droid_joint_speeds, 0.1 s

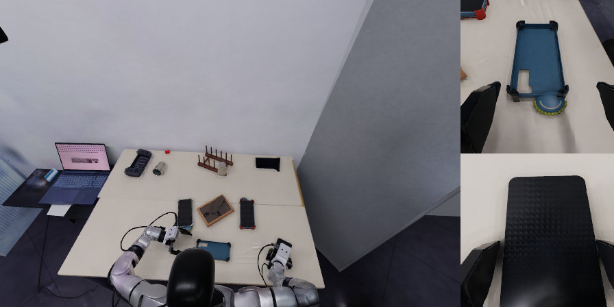R joints -22 -86 76 -20 103 -35 -38, 228 -340 11, 66 -37 -66, -50 -87 -1, 82. L joints -50 66 -62 23 -53 -21 -73, 256 103 83, -11 -90 -42, -99 12 1, 82. Camera -101 -68 1036, 70 -3 -71, -2 -100 2

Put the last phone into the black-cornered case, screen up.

[-0.01, 0.00, 0.00, 0.01, 0.01, 0.02, 0.00, 0.27, 0.00, 0.00, 0.00, 0.00, 0.00, 0.00, 0.00, 0.00]
